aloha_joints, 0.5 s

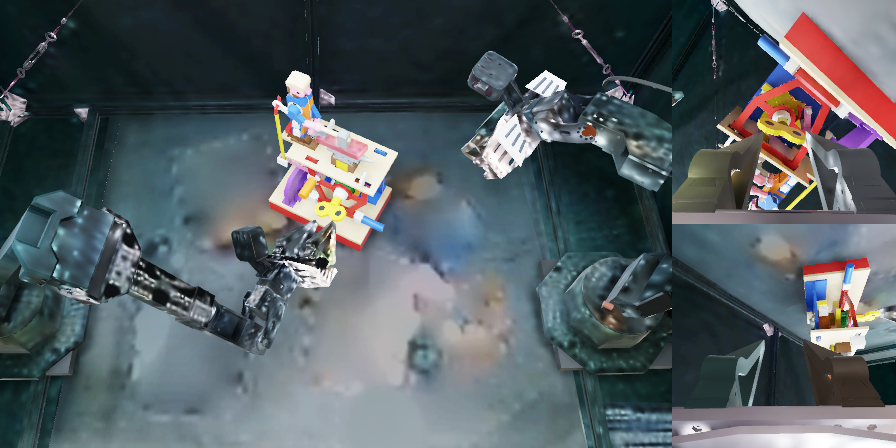R joints -41 -34 40 0 45 -1, 193 -236 231, 40 48 -78, -78 62 -2, 37. L joints -10 37 21 -75 -81 -9, 120 -8 99, 88 -47 -2, 35 68 -64, 39. Camera -313 -21 961, 45 -1 -89, -1 -100 1
[-0.174, 0.645, 0.374, -1.314, -1.405, -0.149, 0.71, -0.710, -0.601, 0.705, 0.008, 0.789, -0.024, 0.67]

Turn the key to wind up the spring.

[-0.169, 0.650, 0.390, -1.301, -1.415, -1.211, 0.72, -0.710, -0.601, 0.705, 0.008, 0.789, -0.024, 0.67]
